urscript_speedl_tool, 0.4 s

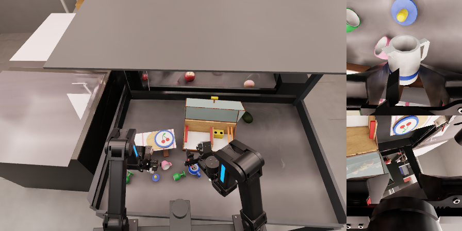R 73 895 418, -46 35 81, -87 -36 -34, 59. L -145 1121 432, 31 90 32, -95 26 20, 44. Camera 1219, -2 82 57, 100 2 0

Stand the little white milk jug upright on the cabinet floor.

speedl(in_tool([0.044, 0.031, 0.005, -0.05, -0.02, 0.01]), a=5) # right
rq_move(72) # right
speedl(in_tool([-0.060, -0.110, -0.057, 0.30, -0.08, -0.61]), a=5) # left
rq_move(162) # left
